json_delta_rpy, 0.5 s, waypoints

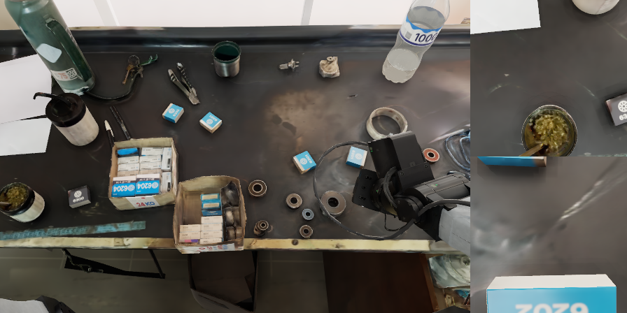R 278 -251 71, 47 -5 -88, -27 -96 -9, 35. L 273 479 309, 47 2 -88, 1 -100 -2, 98. Camera -3 0 708, 49 3 -87, 2 -100 -3

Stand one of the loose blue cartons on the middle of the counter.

{"right": {"position": {"x": 13.0, "y": 34.3, "z": 21.4}, "rotation": {"roll": -2.5, "pitch": 7.8, "yaw": 14.4}, "grip": 0.31}, "left": {"position": {"x": 0.0, "y": 0.0, "z": 0.1}}}
